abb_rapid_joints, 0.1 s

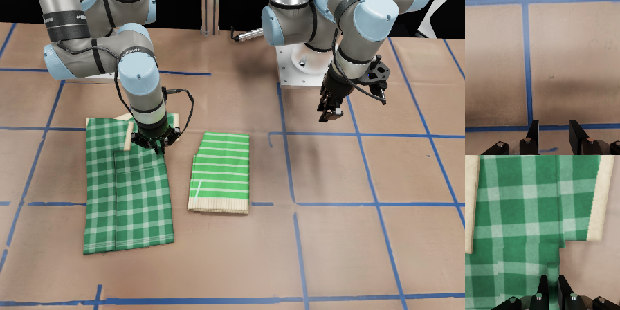R joints 104 -79 127 -140 -90 184, 399 -137 36, 0 1 -100, -17 99 1, 11. L joints -78 -73 -133 -65 90 -76, 349 312 151, 0 0 -100, 100 -3 0, 32. Camera 860 6 810, -50 7 -86, 3 100 7
T_ROB_R: MoveAbsJ [103.9,-78.6,127.3,-139.5,-90.2,184.1], vmax, fine, tool0;
T_ROB_R: g_MoveTo 11.5;
T_ROB_L: MoveAbsJ [-78.1,-72.6,-132.6,-64.5,90.0,-76.3], vmax, fine, tool0;
T_ROB_L: g_MoveTo 31.7;

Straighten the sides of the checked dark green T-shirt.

T_ROB_R: MoveAbsJ [103.6,-80.1,126.8,-137.5,-90.3,183.8], vmax, fine, tool0;
T_ROB_R: g_MoveTo 0.0;
T_ROB_L: g_MoveTo 31.6;
